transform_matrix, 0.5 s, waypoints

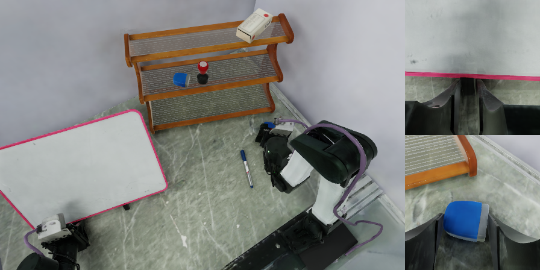R 345 -400 20, 74 -64 -20, -65 -76 -1, 52. L 382 336 19, 88 -13 -46, -15 -99 0, 16. Camera 153 10 767, 36 -21 -91, -51 -86 0
right matrix: 0.151 -0.652 0.743 0.345 -0.137 -0.758 -0.638 -0.400 0.979 -0.005 -0.204 0.020; gripper: 0.052
left matrix: 0.453 -0.150 0.879 0.382 -0.070 -0.989 -0.132 0.336 0.889 -0.002 -0.458 0.019; gripper: 0.016

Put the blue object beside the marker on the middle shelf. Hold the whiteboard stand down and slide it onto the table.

right matrix: 0.165 -0.579 0.798 0.379 -0.121 -0.815 -0.567 -0.376 0.979 -0.003 -0.205 0.108; gripper: 0.029
left gripper: 0.000
